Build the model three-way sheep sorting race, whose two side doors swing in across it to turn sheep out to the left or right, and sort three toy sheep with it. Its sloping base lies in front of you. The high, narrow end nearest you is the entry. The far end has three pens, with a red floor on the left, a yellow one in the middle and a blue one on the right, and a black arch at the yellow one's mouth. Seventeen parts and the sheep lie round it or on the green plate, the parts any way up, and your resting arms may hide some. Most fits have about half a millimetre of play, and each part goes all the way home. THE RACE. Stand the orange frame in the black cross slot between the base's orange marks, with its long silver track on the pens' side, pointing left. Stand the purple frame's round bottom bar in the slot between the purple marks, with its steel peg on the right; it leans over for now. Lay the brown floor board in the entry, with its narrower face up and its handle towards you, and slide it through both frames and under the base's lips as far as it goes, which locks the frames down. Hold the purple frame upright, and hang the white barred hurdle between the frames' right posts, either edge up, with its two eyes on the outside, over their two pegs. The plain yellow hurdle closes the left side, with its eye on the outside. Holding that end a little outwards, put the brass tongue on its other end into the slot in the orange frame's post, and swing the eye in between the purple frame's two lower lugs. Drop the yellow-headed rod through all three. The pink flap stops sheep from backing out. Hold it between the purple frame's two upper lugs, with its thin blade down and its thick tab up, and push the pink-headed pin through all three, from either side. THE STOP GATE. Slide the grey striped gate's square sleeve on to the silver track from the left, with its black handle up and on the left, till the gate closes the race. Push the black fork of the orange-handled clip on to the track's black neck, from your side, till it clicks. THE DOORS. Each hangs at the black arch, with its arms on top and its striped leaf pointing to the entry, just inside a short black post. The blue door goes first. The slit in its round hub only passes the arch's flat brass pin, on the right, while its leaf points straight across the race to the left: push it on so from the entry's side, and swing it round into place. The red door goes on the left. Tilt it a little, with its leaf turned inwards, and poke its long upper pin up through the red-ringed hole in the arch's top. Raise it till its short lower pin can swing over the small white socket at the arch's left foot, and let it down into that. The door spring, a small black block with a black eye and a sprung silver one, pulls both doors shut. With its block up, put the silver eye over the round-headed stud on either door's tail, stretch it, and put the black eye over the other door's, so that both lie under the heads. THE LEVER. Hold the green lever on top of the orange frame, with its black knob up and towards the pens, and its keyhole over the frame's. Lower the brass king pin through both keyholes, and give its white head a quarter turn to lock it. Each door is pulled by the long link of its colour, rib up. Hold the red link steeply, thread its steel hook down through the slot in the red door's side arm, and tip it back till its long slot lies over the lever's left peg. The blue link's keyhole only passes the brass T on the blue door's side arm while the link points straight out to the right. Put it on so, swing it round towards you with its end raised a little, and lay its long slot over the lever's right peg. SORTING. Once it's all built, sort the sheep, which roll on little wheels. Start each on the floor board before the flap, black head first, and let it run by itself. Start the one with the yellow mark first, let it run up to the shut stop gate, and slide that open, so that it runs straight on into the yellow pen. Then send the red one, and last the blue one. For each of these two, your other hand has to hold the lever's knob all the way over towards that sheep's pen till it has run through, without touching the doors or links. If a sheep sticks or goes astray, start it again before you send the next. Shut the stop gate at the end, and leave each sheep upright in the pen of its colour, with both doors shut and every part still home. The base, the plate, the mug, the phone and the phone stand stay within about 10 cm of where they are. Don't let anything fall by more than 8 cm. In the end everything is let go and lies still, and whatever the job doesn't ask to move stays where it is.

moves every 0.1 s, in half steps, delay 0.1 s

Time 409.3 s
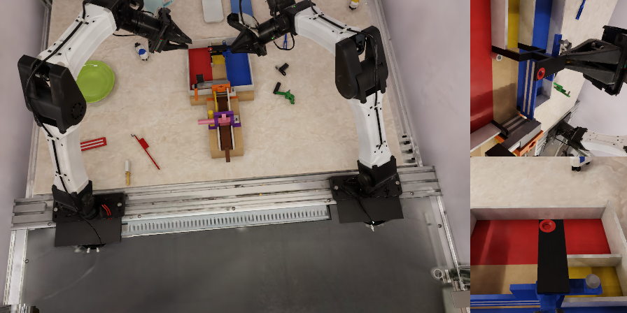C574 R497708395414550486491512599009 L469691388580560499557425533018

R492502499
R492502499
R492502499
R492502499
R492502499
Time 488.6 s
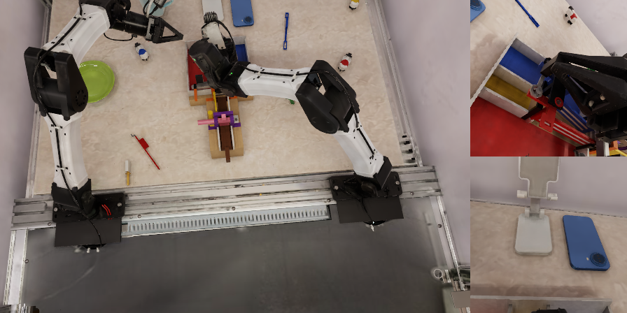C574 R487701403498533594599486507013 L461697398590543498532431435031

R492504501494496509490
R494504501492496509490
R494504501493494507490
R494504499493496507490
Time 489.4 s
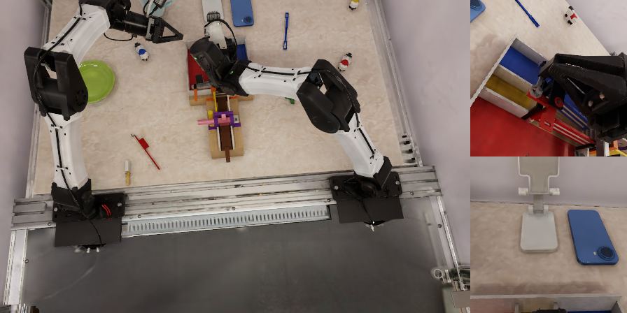C574 R487701403495536593600494507013 L461697398590543498532431435031

R492502501493498507490
R490500500495496505490
R490498500495496503490
R492498501
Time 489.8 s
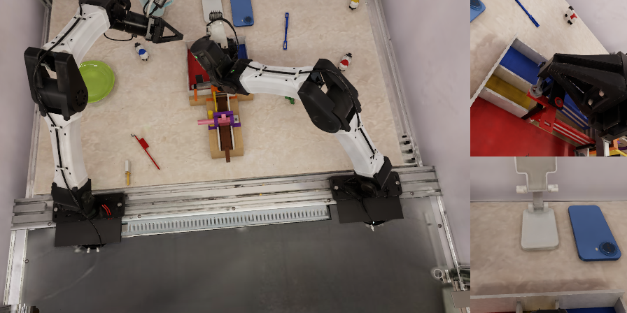C574 R487702403495537593600498507013 L461697398590543498532431435031

R492498501
R492498501
R492498501
R492498501
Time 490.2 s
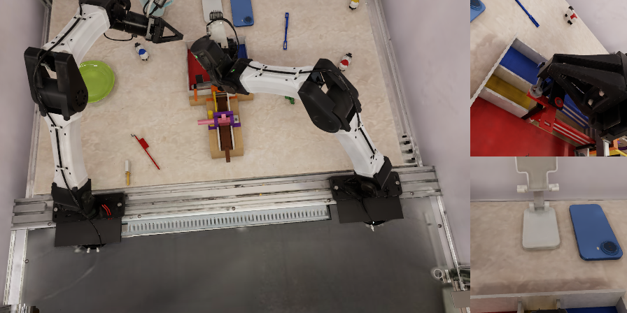C574 R487702403494538592600499507013 L461697398590543498532431435031

R494498499
R494498499
R496498499
R496498499
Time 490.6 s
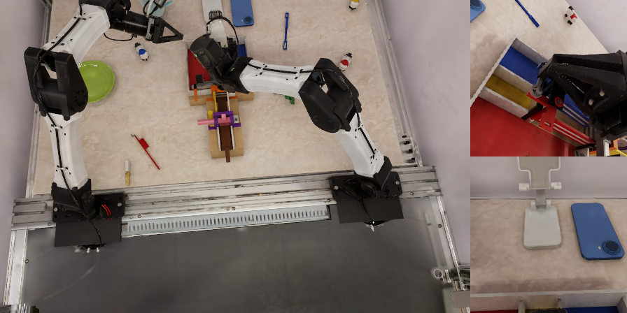C574 R487702403493539592600498508013 L461697398590543498532431435031

R496498499
R496498499
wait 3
R498500500
R500500500
hold
hold
R500500500500500500518
R500500500500500500518
R500500500500500500516
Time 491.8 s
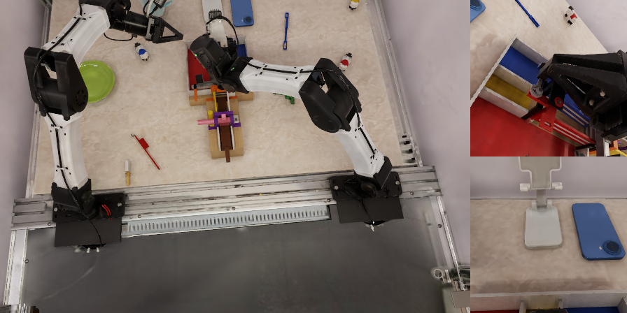C574 R487702403493539592600498508021 L461697398590543498532431435031

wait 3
R500500498
R500498498
R501494496
R501492494
R499486492
R500482488
R503480486498500498500
R505476483496500497500
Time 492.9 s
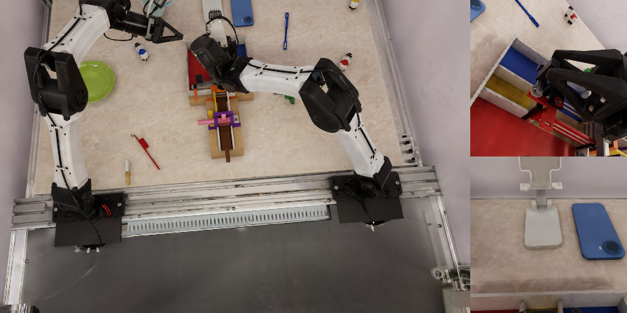C574 R487702403493539592600498508029 L461697398590543498532431435031

R508458479494498497500 L500500500500500500510
R509442475494496499500 L500500500500500500510
R526438482492494499500 L527490499507500507507
R538440491490494500500 L555478498514500515500
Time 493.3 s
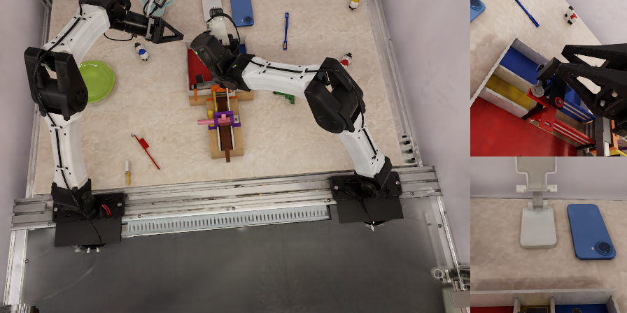C574 R489697402494541591600496508029 L461697398590543499532431435041

R551452499486494499500 L577468500520500522500
R545484498485494495500 L569466501521502518500
R561506501481496490500 L567454498524500515500
R568518496478494488500 L555456500522496514500
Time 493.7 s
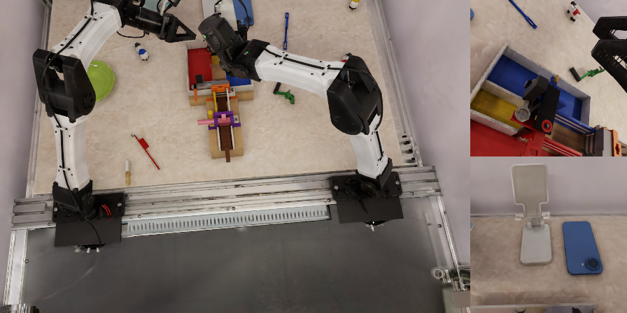C574 R495684403491541591600501509029 L474694396587550498534439429041

R577516492474492487500 L557448500524494515500
R564508494479492492500 L548440505524494511500
R567498490481492494500 L558428496527496507500
R568502484479492494500 L561426491527496507500
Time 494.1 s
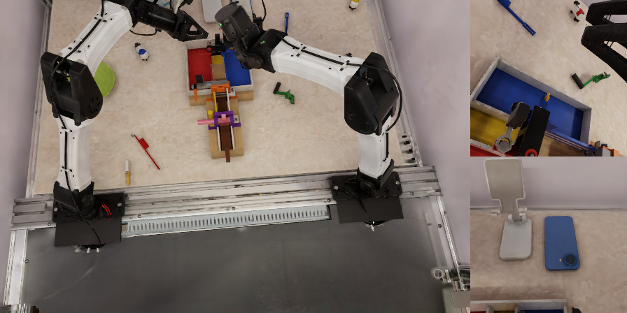C574 R504682404492547588600499510029 L480691396584555502538445426041

R575510479475490493500 L563416489531494506500
R562514481479492494500 L550414495530494503500
R565514477479492494500 L550410491530492502500
R566518472477492494500 L550402491531490500500
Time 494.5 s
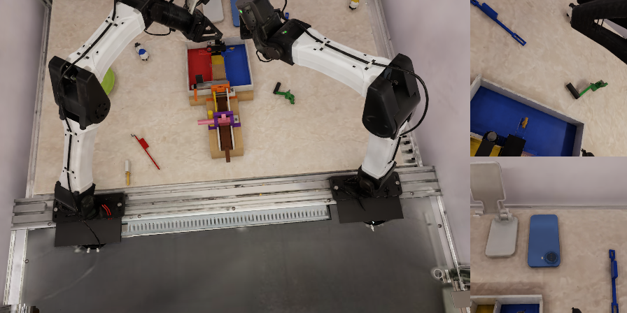C574 R515677404491552585599501510029 L491686392581558506540453421041

R576520465474490495500 L557392488533488498500
R562520471476492496500 L546396492531490496500
R563518467478492496500 L551392487532488494500
R560520460476492498500 L551392487530486493500
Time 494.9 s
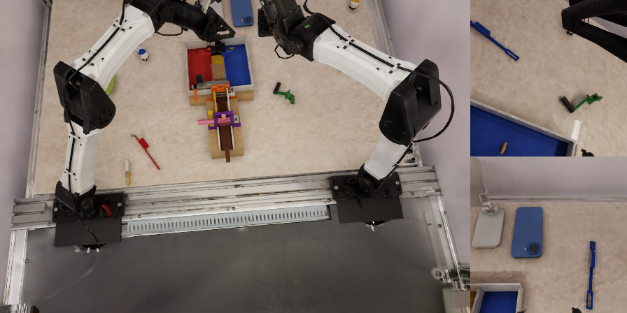C574 R525674402490557582599502511029 L499681390580559511542459419041

R570530454474490497500 L558390484532482492500
R560530460476492498500 L547398490528484491500
R559526456476492498500 L552408481524480490500
R556528451476492500500 L554410482523476488500
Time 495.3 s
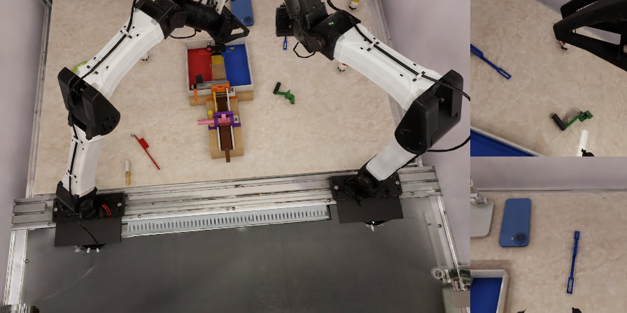C574 R535672398489561579599504512029 L508674386579558518545465418041

R566536441472490499500 L564406475521472486500
R554536449476492500500 L550408483521476486500
R551534446475492502500 L551426475515474484500
R548536440475492502500 L549442478511470484500
